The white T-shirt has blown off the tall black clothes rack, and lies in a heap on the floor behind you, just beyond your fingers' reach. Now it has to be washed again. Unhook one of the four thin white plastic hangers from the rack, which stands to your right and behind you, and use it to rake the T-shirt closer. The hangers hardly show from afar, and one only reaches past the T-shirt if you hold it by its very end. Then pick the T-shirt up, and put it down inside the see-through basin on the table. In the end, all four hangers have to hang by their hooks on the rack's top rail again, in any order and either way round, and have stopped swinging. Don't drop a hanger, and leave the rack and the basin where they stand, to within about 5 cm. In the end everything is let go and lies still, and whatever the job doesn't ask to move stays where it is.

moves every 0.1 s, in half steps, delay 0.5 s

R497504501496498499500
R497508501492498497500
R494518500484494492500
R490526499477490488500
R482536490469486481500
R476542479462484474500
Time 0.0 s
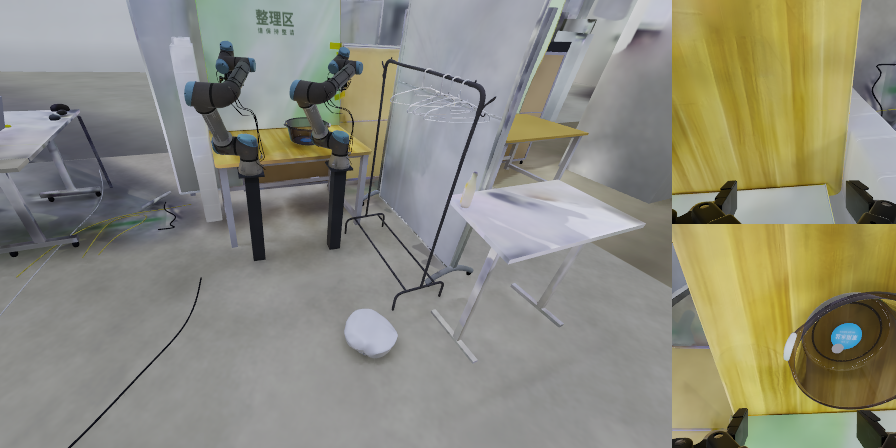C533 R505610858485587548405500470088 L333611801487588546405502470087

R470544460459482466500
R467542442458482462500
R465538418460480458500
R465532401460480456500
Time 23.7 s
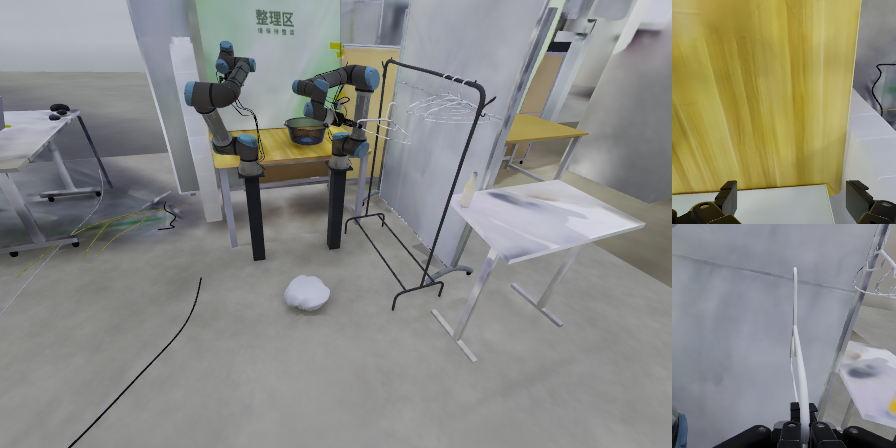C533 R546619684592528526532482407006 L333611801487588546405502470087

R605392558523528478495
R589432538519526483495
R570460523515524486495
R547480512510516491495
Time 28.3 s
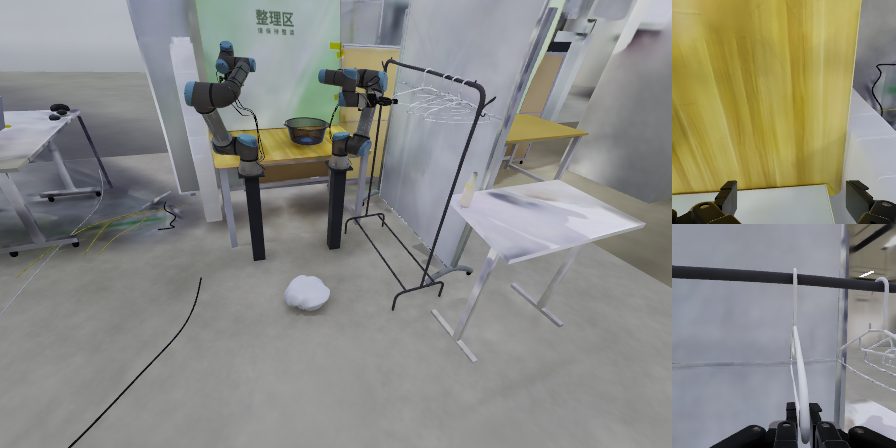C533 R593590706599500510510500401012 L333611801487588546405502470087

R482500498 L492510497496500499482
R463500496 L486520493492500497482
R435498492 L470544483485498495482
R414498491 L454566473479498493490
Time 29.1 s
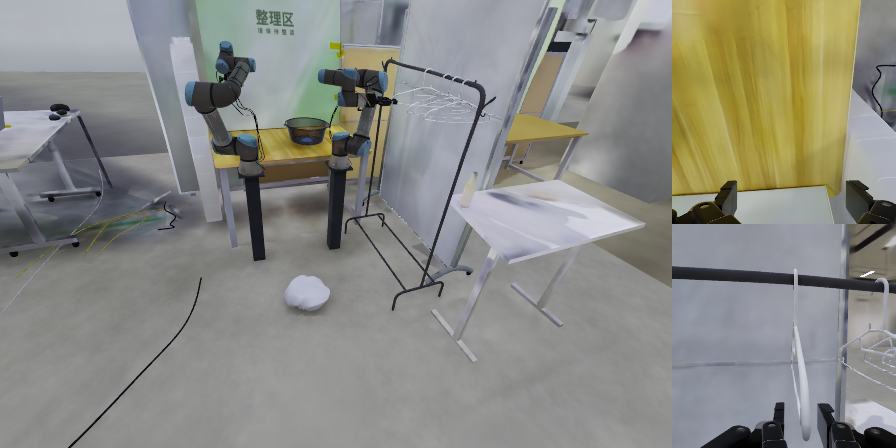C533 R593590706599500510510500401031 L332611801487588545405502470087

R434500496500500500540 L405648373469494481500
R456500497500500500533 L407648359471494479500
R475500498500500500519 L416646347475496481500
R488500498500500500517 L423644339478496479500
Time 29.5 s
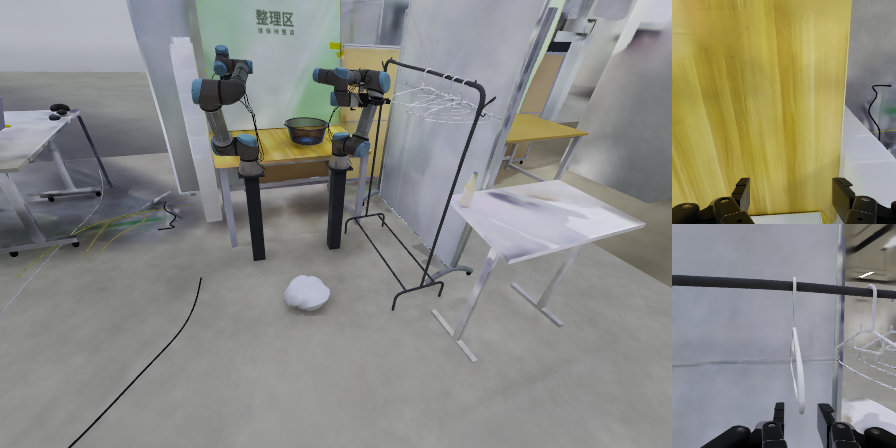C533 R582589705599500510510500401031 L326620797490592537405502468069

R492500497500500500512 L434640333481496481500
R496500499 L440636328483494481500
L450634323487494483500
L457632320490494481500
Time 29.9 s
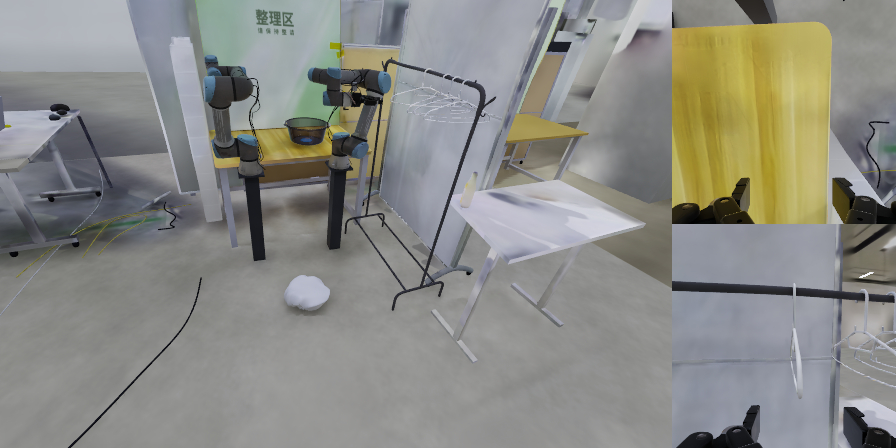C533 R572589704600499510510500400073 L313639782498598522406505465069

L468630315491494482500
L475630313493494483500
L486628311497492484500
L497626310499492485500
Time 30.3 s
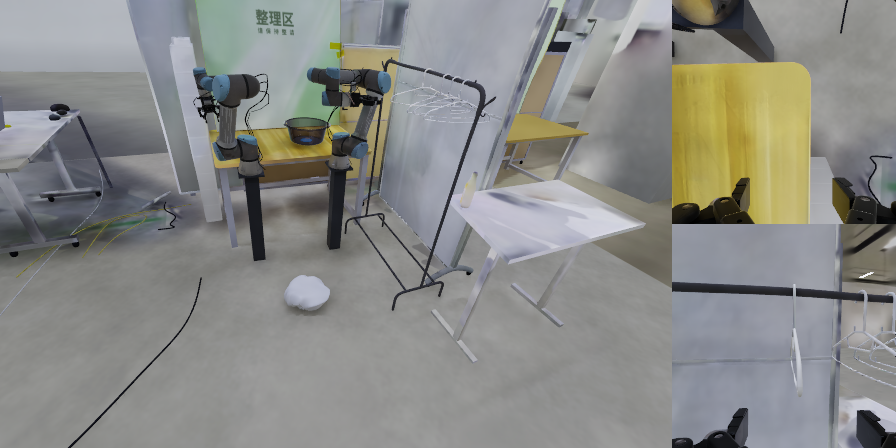C533 R571589704599499510510500401088 L304656762505599513408510463069

L509626310501492485500
L520624310503492486500
L532624312503492486500
L542622313504492489500
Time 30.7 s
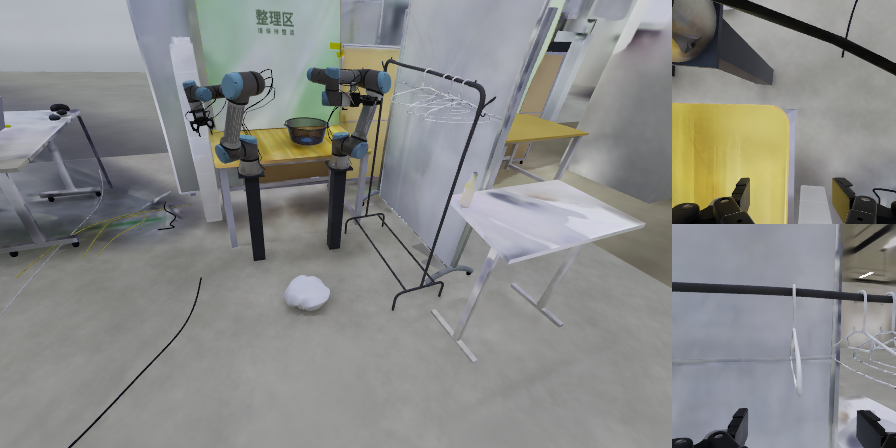C533 R571589704600499510510500400088 L299672740512599509410515460069

L556622316506490489500
L568620318505490491500
L581620323507490492500
L591618326509490493500
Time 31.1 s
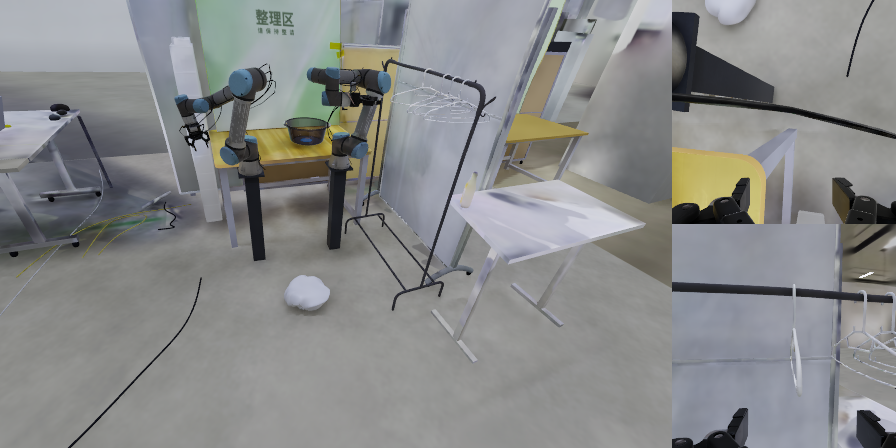C533 R571589704600499510510500400088 L299687717518598510412520457069

L603616333508490494500
L612614338510490495500
L625612345510490497500
L632610349509492499500
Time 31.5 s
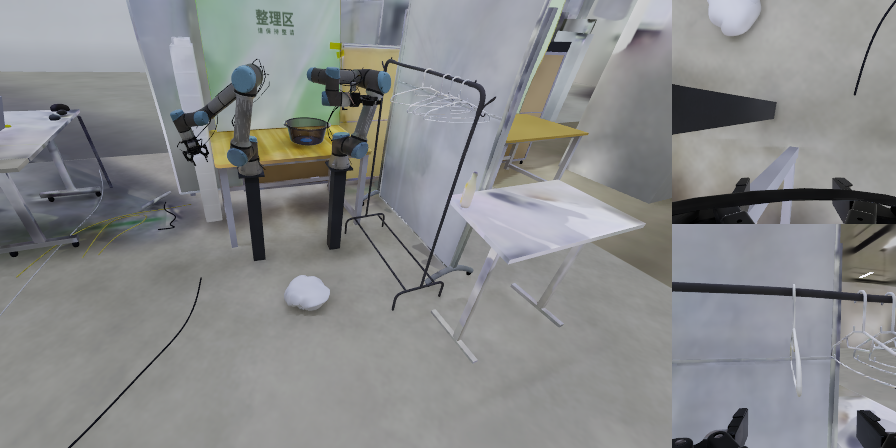C533 R571589704600499510510500400088 L305701695522597512415525454069

L642608357508492501500
L650606364508492501500
L658604371508492503500
L664604377508490503500
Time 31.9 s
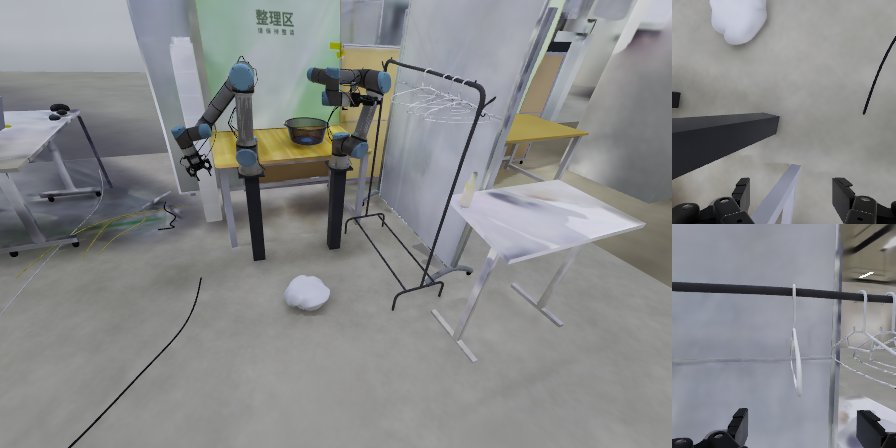C533 R571589704600499510510500400088 L316715675523596517417529452069

L671602386507490505500
L674602392507492505500
L679602402504492506500
L681602407504494508500
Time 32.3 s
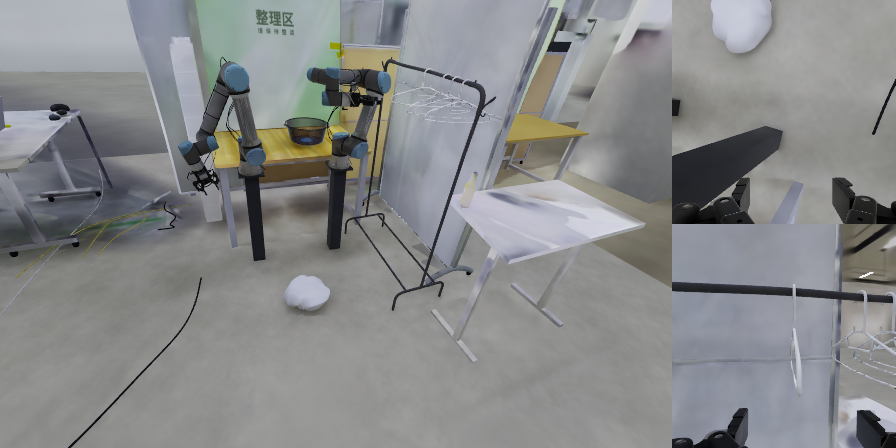C533 R571589704600499510510500400088 L332728657523595521419531450069

L685602415502494507500
L689604420502494507500
L692604430499494508500
L695606435499496508500
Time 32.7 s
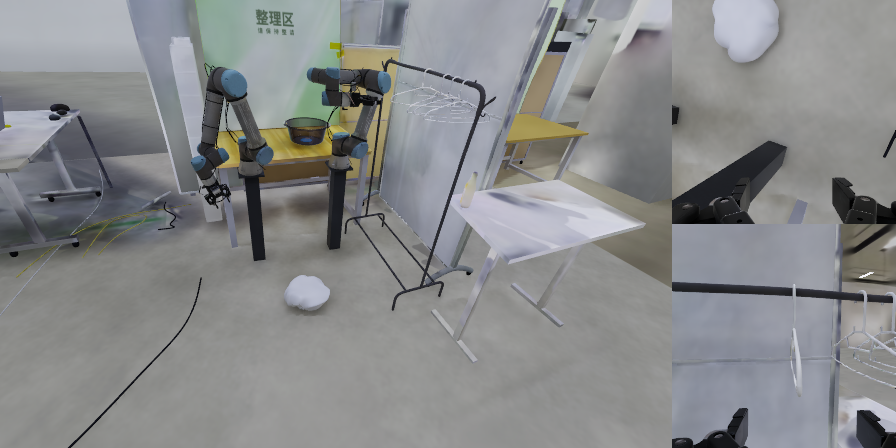C533 R571589704600499510510500400088 L352740642521595525421531448069

L696606442497496508500
L697606446495498509500
L697608453495498509500
L699610460493498508500
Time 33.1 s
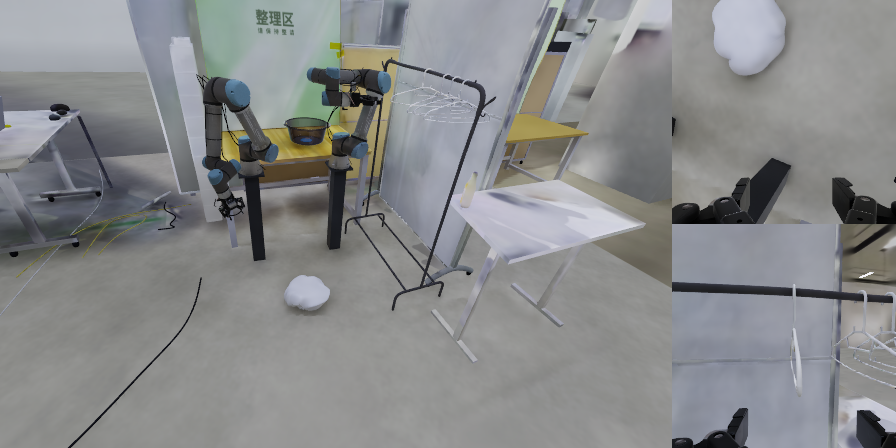C533 R571589704600499510510500400088 L374753631517595526421529446069

L699610464491500507500
L700612469491500507500
L698614472489502507500
L699614477487502508500
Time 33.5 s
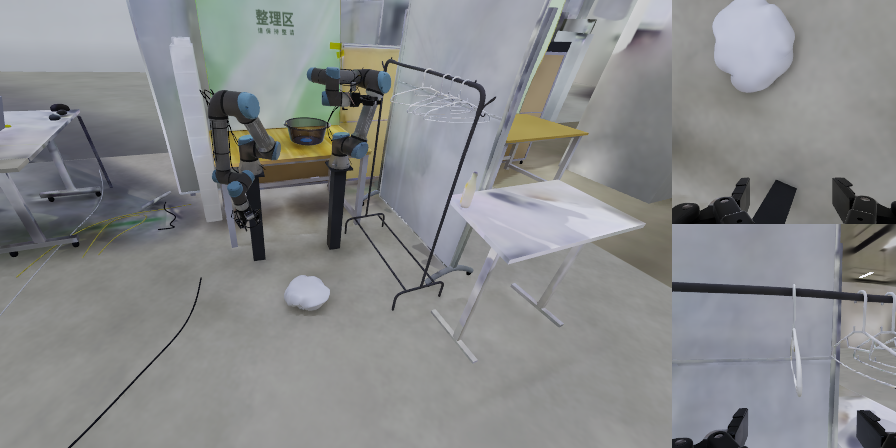C533 R571589704600499510510500400088 L397765624513596526421526444069

L698618481485504507500
L696618484485504507500
L692626489483506507500
L689630494481508506500
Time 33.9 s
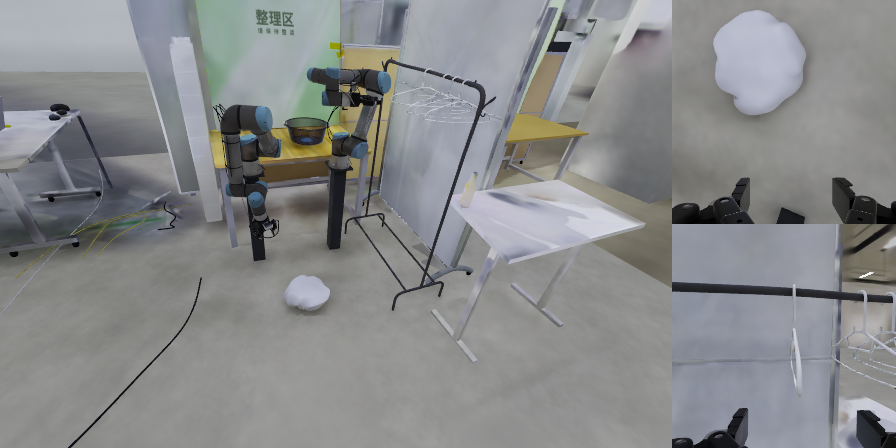C533 R571589704600499510510500400088 L420778619510597522420521443069

L673640497478508507500
L657646500478510507500
L620642502480510508500
L588636503482510509500
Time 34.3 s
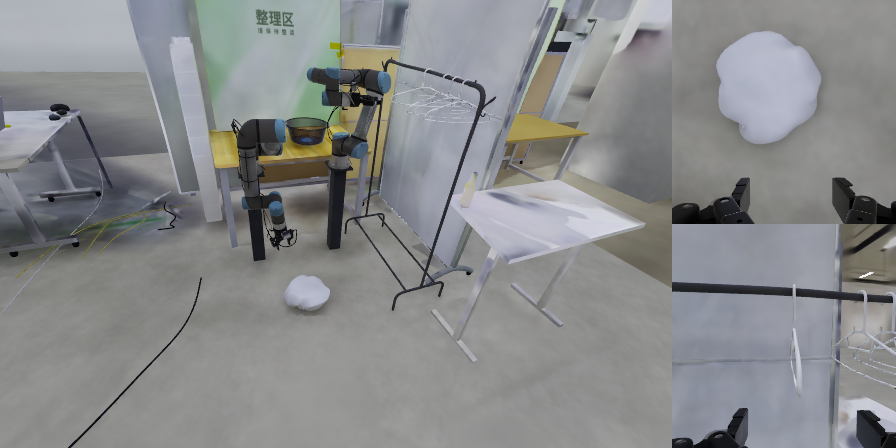C533 R571589704600499510510500400088 L444792616507598517419515443069

L554612502485508507500
L531590502489506507500
L516560502492504506500
L508536503495502502500
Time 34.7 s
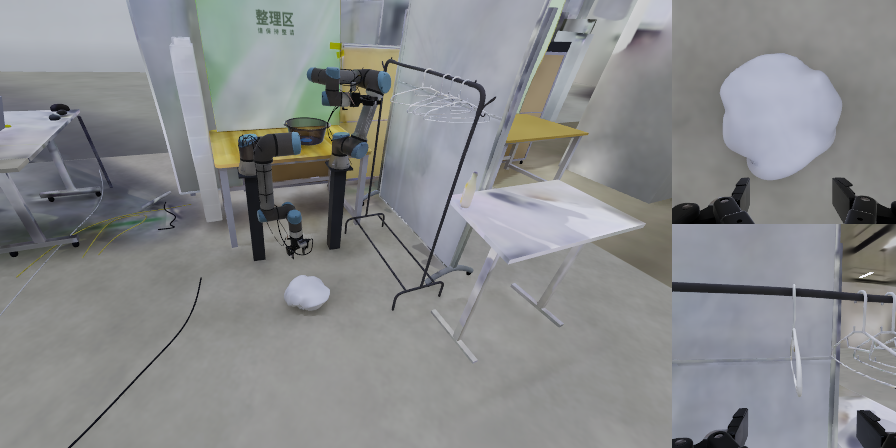C533 R571589704600499510510500400088 L465808615504600508417508445069

L504520501
L501510503
L499506502
hold
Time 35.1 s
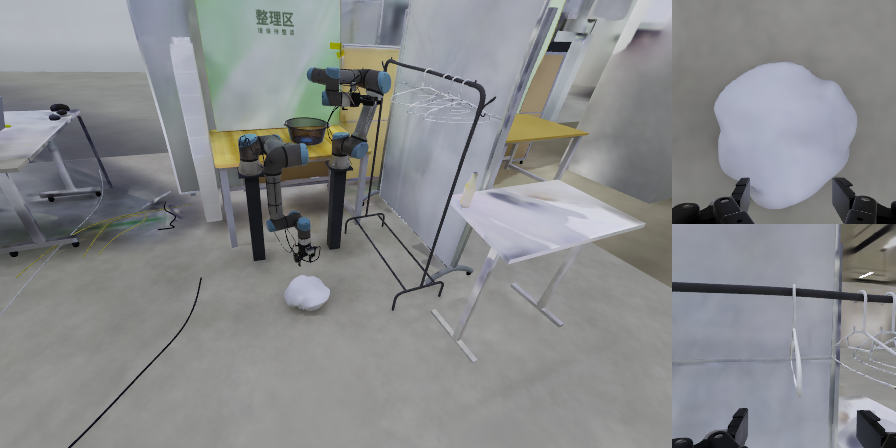C533 R571589704600499510510500400088 L473822615501600502415502448069

hold
hold
hold
hold
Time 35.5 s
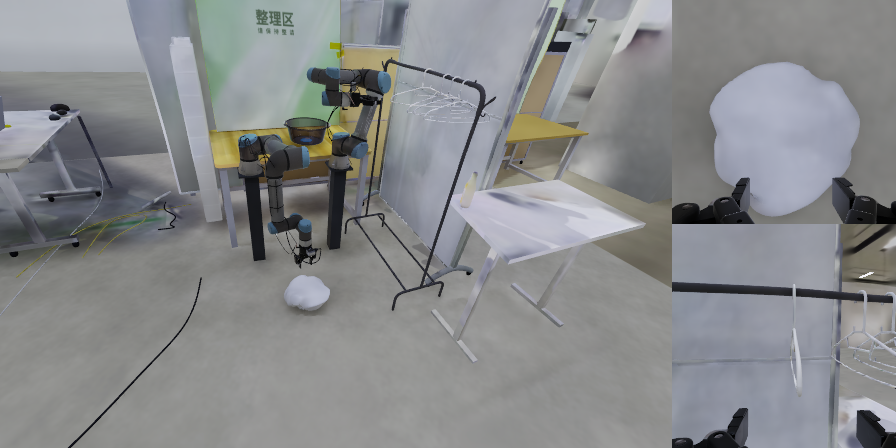C533 R571589704600499510510500400088 L474825615500600500414500448069

hold
L503514499
L503530497
L506558494
L509584493
L512610491501498503500
L512630489
L512638489
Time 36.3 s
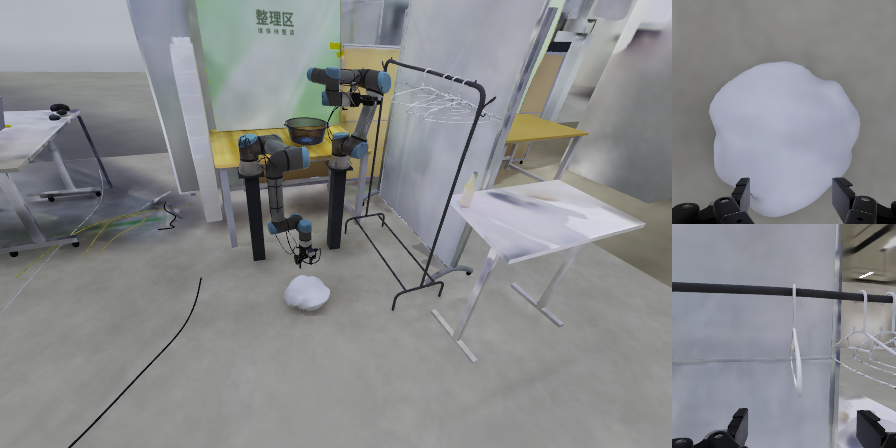C533 R571589704600499510510500400088 L474826615500600500414500448069

L512638489
L512622491
L508606494
L506586496
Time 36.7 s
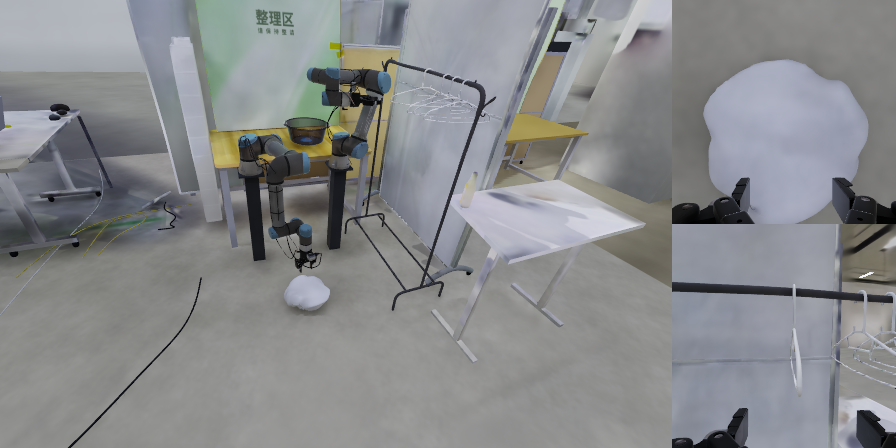C533 R571589704600499510510500400088 L474833614500600500414500448069

L503572497
L503560499
L500554500
L500538500
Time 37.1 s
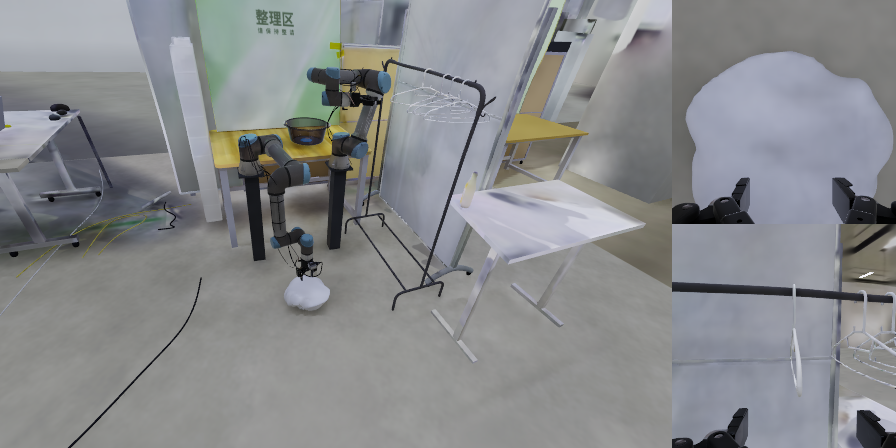C533 R571589704600499510510500400088 L476851612500600500415500448069

L499526502
L499514502
L499508502
hold
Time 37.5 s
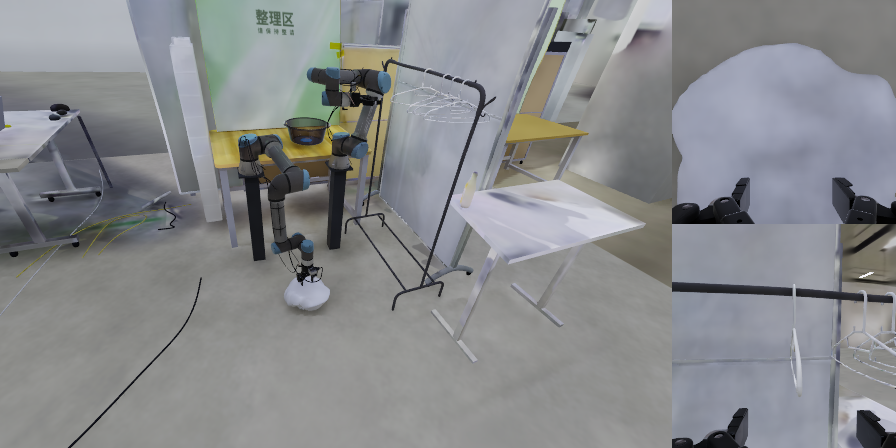C533 R571589704600499510510500400088 L477860612499600500415500447069

hold
hold
hold
hold
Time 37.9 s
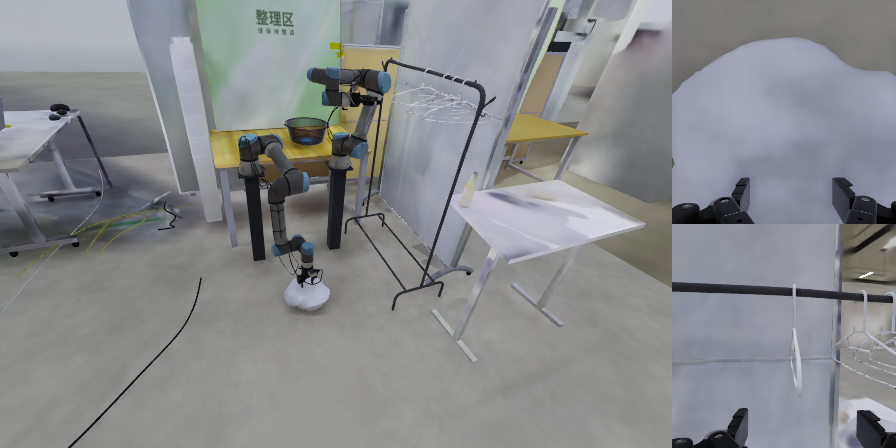C533 R571589704600499510510500400088 L477864612499600500415500447069

hold
L500500500
L500502500
L501504498
L501506498
L500508500
L500508500
L500508500
L500508500
L500506500
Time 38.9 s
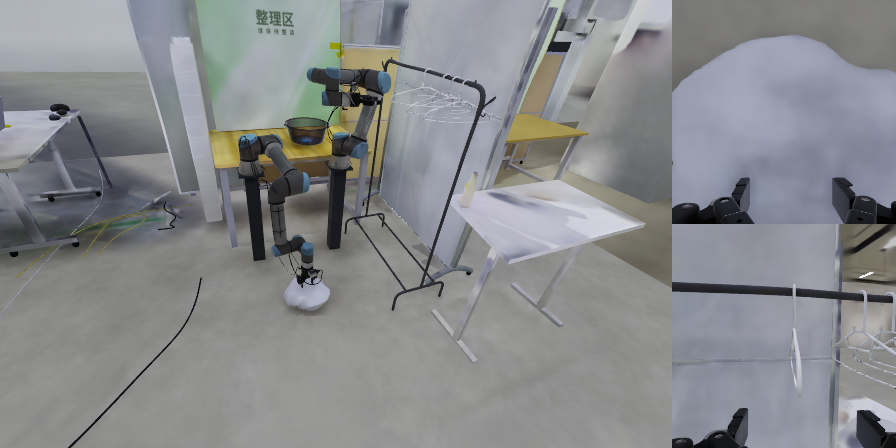C533 R571589704600499510510500400088 L477865612499600500415500448069

L500506500
L500508500
L500508500
L500508500
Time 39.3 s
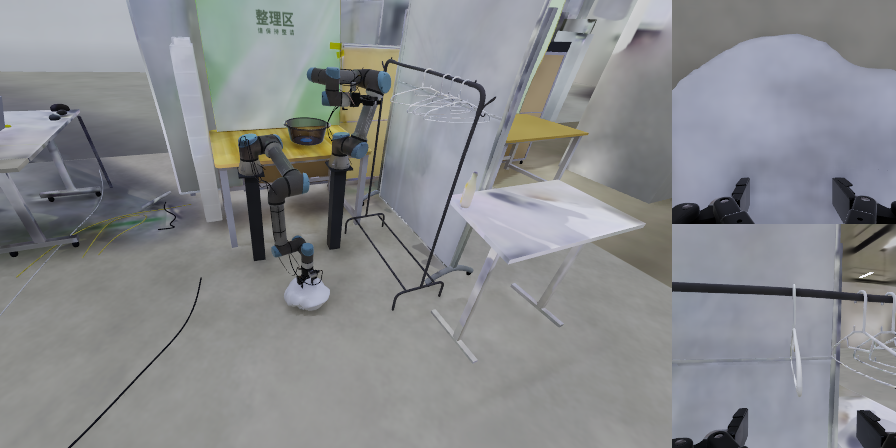C533 R571589704600499510510500400088 L477866612499600500415500448069

L500508500
L500508500
L500508500
L500508500
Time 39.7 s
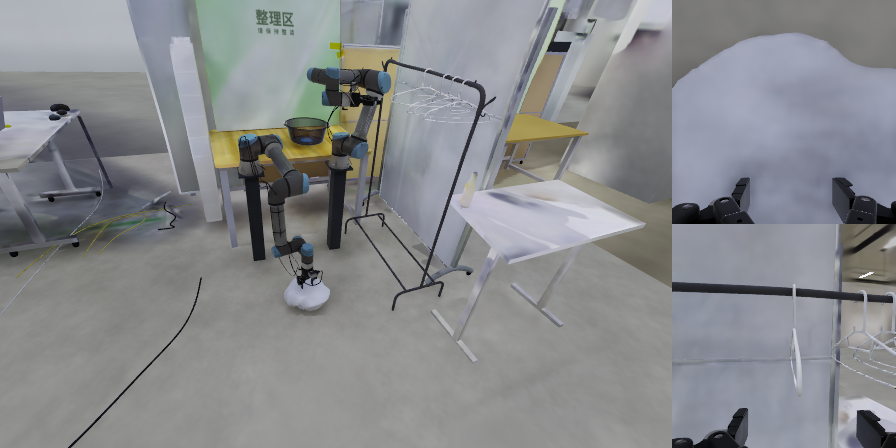C533 R571589704600499510510500400088 L477866612499600500415500448069

L500508500
L500508500
L500508500
L499508502
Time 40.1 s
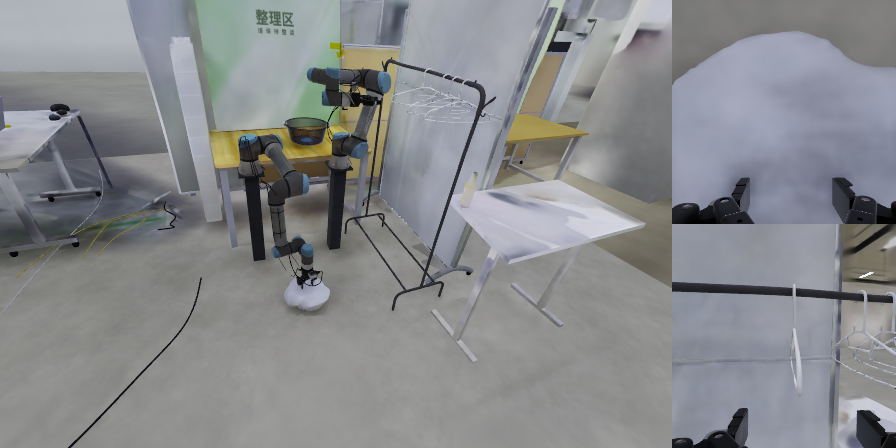C533 R571589704600499510510500400088 L477867612499600500415500448069

L499508502
L500500500
L500500500
hold
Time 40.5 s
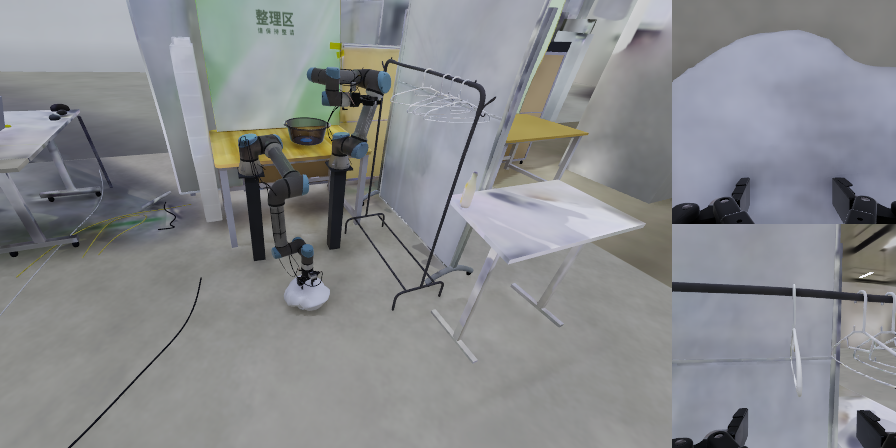C533 R571589704600499510510500400088 L477868612499600500415500448069

hold
L500498500500500500460
L500498500500500500460
L500498500500500500460
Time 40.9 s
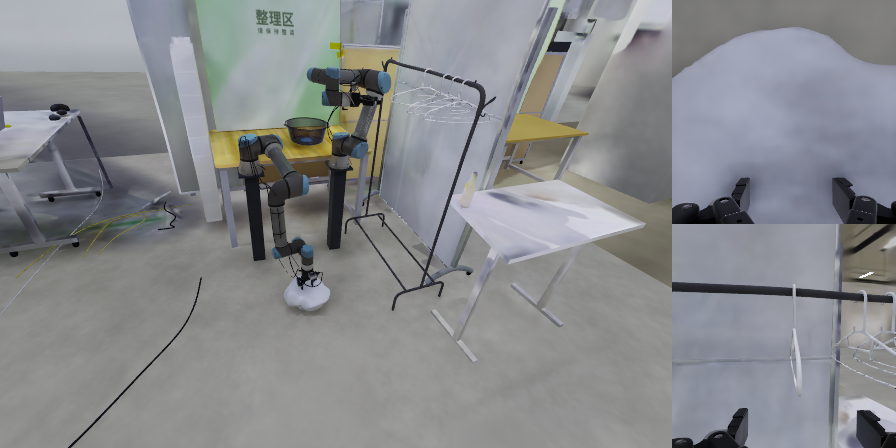C533 R571589704600499510510500400088 L477869612499600500415499448069

hold
L500496500500500500460
L501496498500500500460
L501494498500500500470
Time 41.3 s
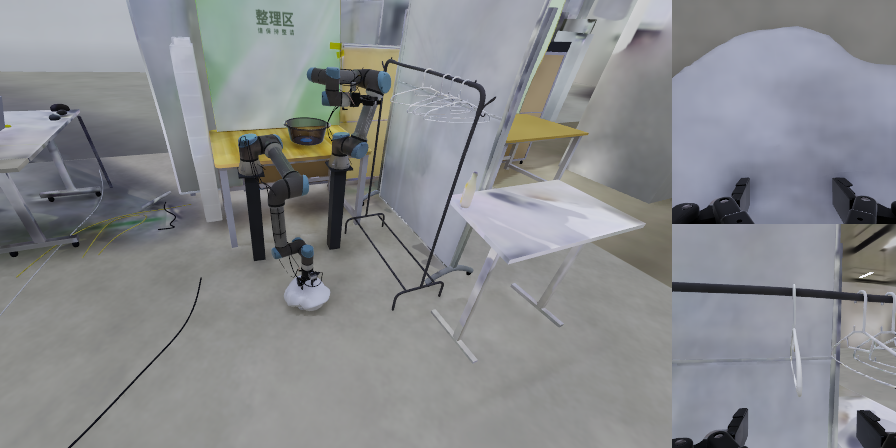C533 R571589704600499510510500400088 L477869612499600500415499448069

L503492497500500500470
L503490497500500500476
L501492498500500500487
L501490496500500500488
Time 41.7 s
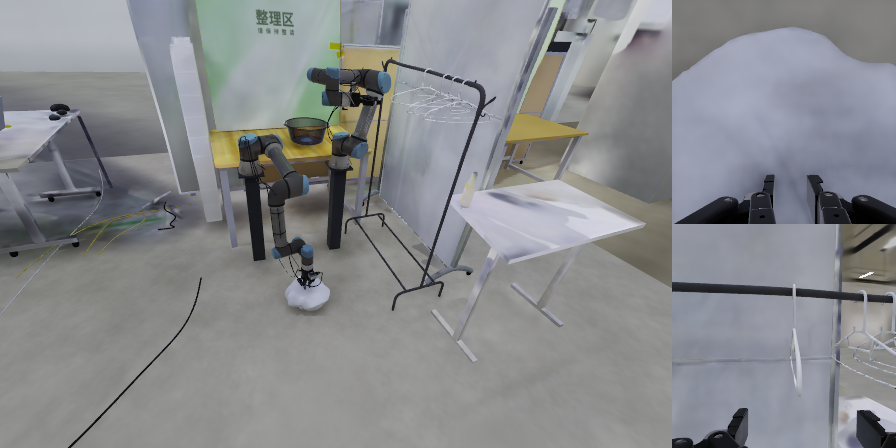C533 R571589704600499510510500400088 L477869612499600500415499448029

L501490496498500499488
L501490496
L503492497
L504494495
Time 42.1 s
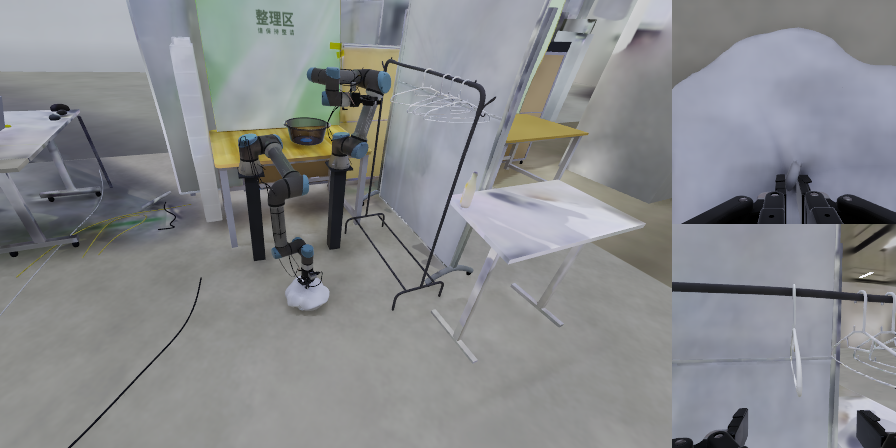C533 R571589704600499510510500400088 L477869612499600500415499448012

L504494495
L504496495
L502496494
L501496496
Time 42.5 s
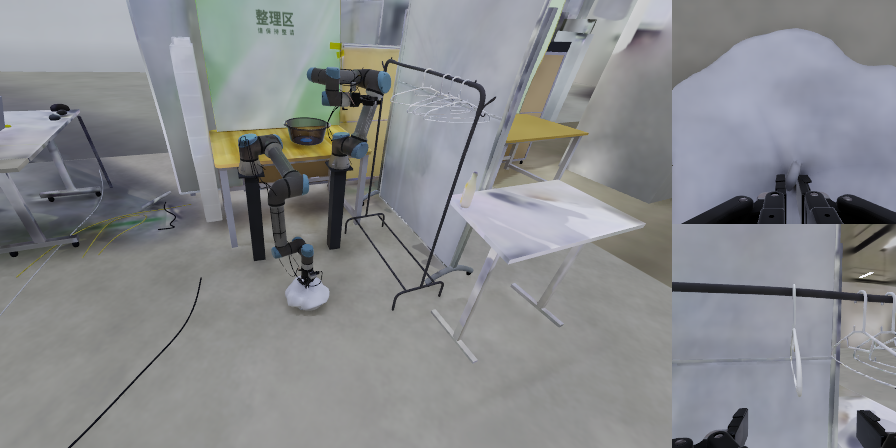C533 R571589704600499510510500400088 L476868613499600500415499448012

hold
hold
hold
hold
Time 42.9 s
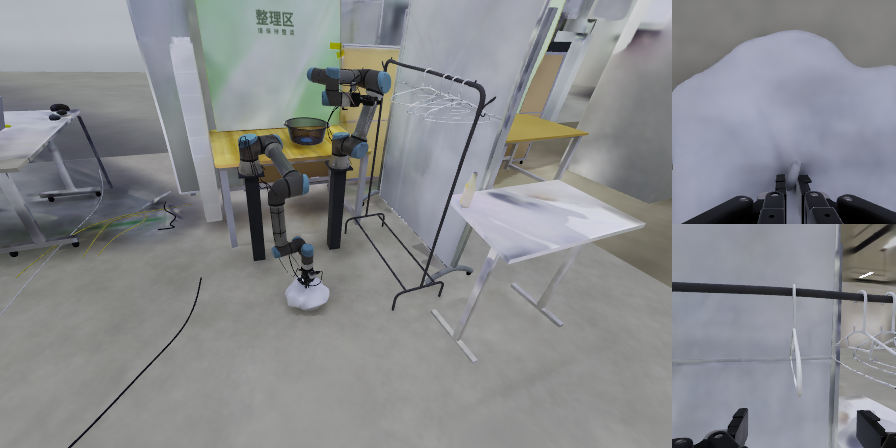C533 R571589704600499510510500400088 L477868612499600500415499448012

hold
hold
hold
hold
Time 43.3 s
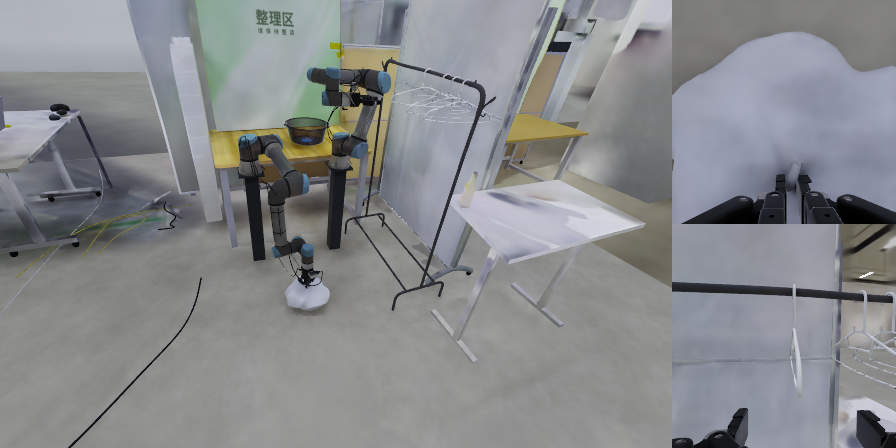C533 R571589704600499510510500400088 L477867612499600500415499448012

hold
hold
hold
hold
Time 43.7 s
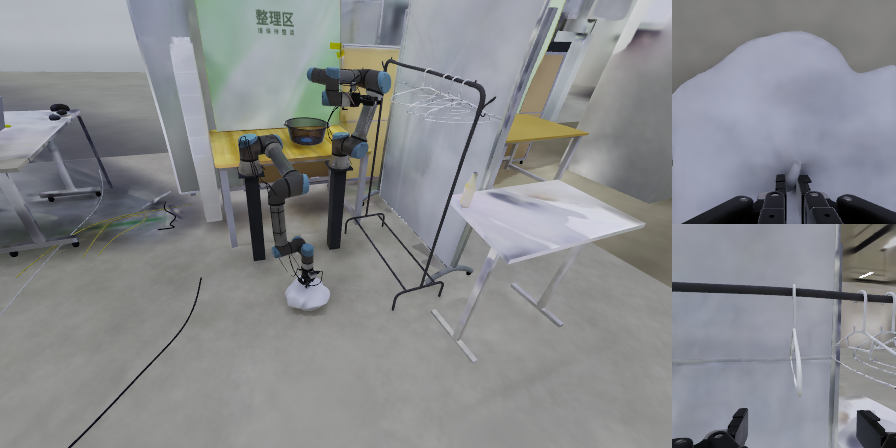C533 R571589704600499510510500400088 L477867612499600500415499447012

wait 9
L500488500502502501490
L500476500503504499490
L496446501503508499490
L493418495503512499490
L475380491503518499490
L461352490503524499490
L434328488503528499490
L416314485504530499490
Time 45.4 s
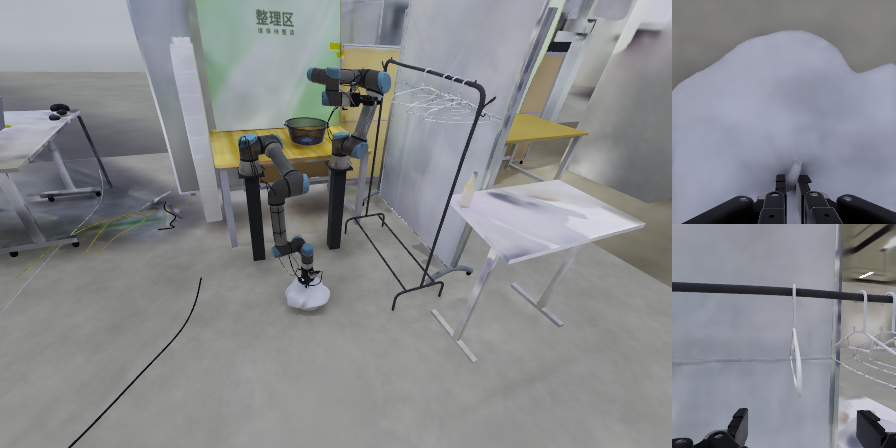C533 R571589704600499510510500400088 L477866612499600500415499448012

L395310484504532499490
L380310485504532499490
L369312486504532501490
L360316487504530501490
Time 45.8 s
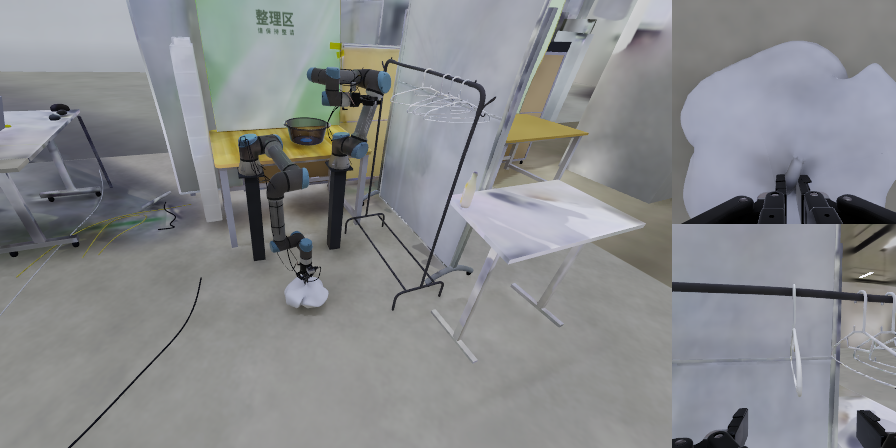C533 R571589704600499510510500400088 L474854612499600502411500454012

L354320487504530501490
L350324487502530501490
L345328490502528501490
L344330492502528501490
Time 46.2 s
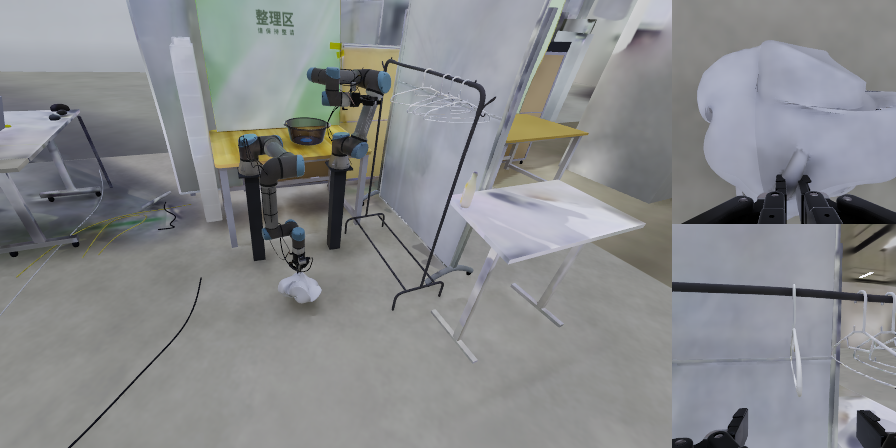C533 R571589704600499510510500400088 L462832610500600504406501466012

L341332493502528501490
L340332497502528501490
L339334500502530501490
L335336504502530501490
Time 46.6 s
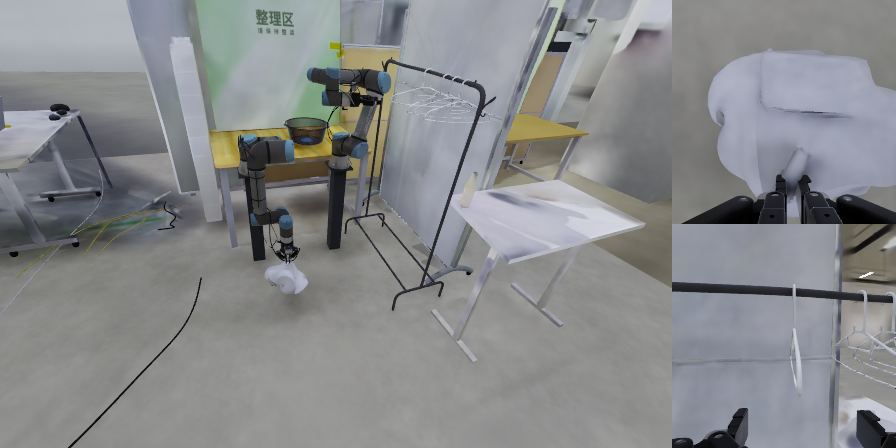C533 R571589704600499510510500400088 L445811609500600506402501478012

L334338507502530501490
L333340511502530501490
L333342517500530500490
L331344523500530500490
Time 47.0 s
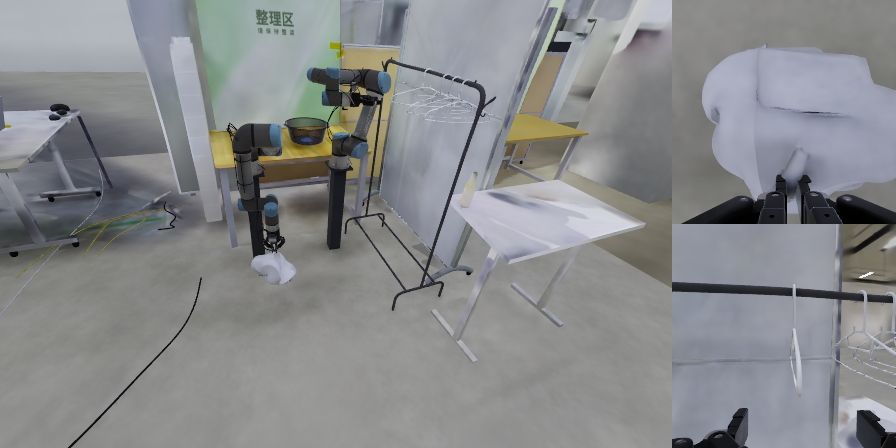C533 R571589704600499510510500400088 L426791608500600507401501490012

L331346529500530500490
L331348534500532500490
L331350540500532500490
L332350545500534500490
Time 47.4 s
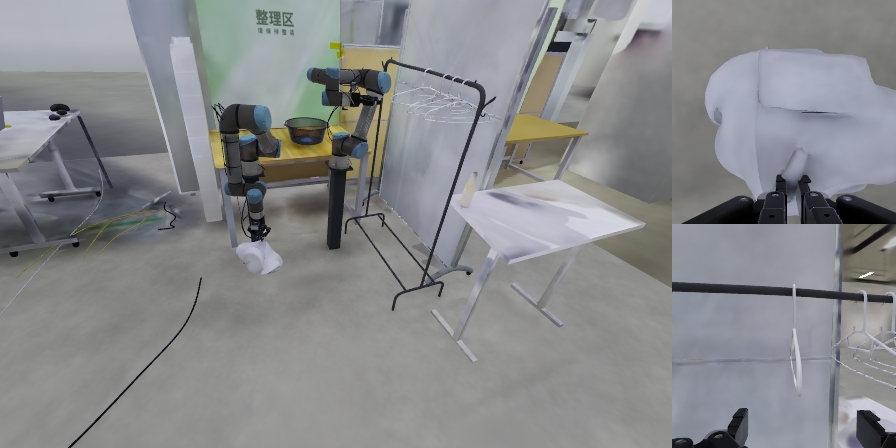C533 R571589704600499510510500400088 L406772608501600508400501502012

L332352551500534500490
L332352555500534500490
L335352561500534500490
L337352566498536499490
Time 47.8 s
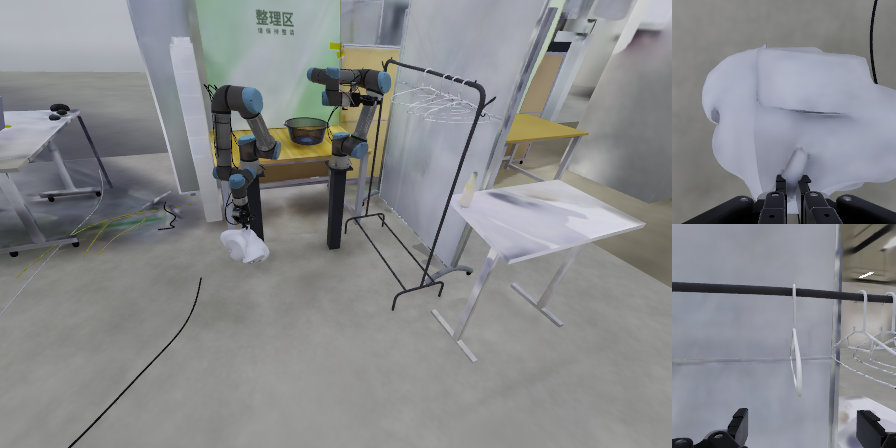C533 R571589704600499510510500400088 L388755611502600508401501513011

L343350574497536501490
L345350579497536501490
L352348588497536501490
L355346593497536501490
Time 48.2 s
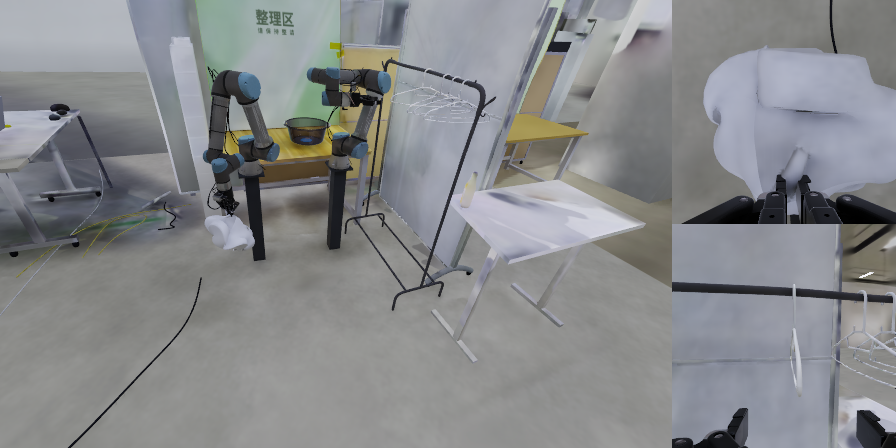C533 R571589704600499510510500400088 L368738616503600508404501527011

L363344600497536501490
L369344607497536501490
L377344616497536501490
L385344623497536501490
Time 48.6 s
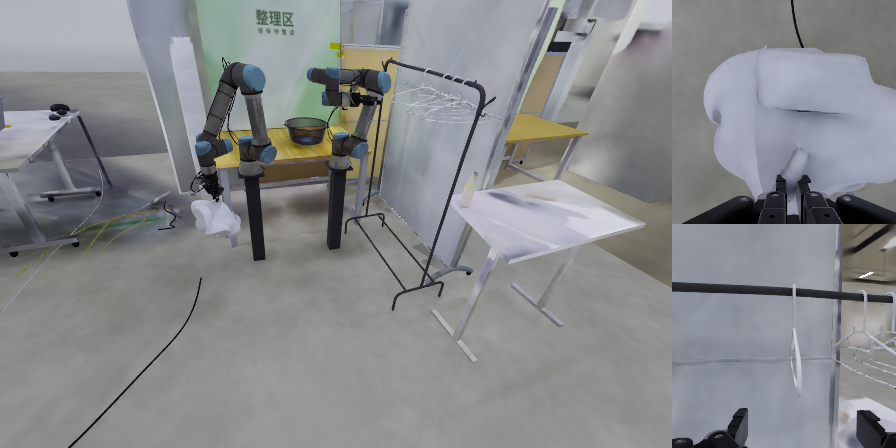C533 R571589704600499510510500400088 L346718624505600506410501543011

L392344632499536502490
L400344639499536502490
L410344647499536502490
L419346652497536501490
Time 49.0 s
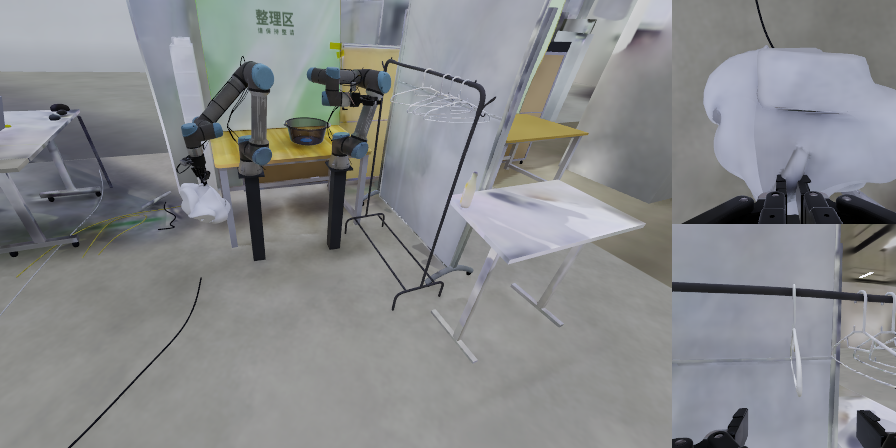C533 R571589704600499510510500400088 L329699636505600505417502556011

L444384618497528501490
L464420583498520499490
L482454547500510500490
L492476523
